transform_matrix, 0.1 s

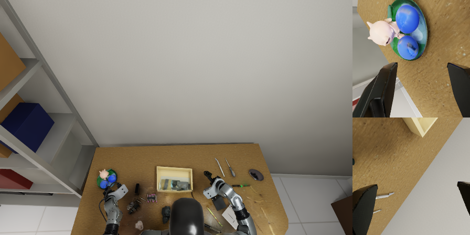R 328 -128 151, 62 35 -71, 41 63 66, 81. L 234 424 91, 58 38 -72, -53 -50 -69, 50. Camera -64 45 1123, 64 3 -76, 6 -100 1
right matrix: -0.672 0.411 0.616 0.328 0.699 0.625 0.346 -0.128 -0.243 0.663 -0.708 0.151; gripper: 0.081
left matrix: 0.620 -0.526 0.583 0.234 -0.780 -0.497 0.381 0.424 0.090 -0.690 -0.718 0.091; gripper: 0.050

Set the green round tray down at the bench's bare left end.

right matrix: -0.673 0.410 0.616 0.328 0.699 0.625 0.347 -0.128 -0.243 0.664 -0.707 0.151; gripper: 0.082
left matrix: 0.620 -0.514 0.592 0.235 -0.778 -0.501 0.380 0.425 0.101 -0.696 -0.711 0.095
